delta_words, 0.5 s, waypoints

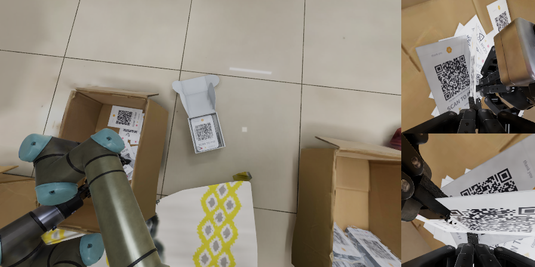R -335 681 -30, 36 92 -15, -57 35 75, 0. L -377 623 -83, 43 74 51, 49 -67 56, 2. Camera 711, -1 99 14, 100 1 0

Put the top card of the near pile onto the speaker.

R left 3 up 31 away 10 tipaway 0 open 15 L up 17 tipaway 0 close 2
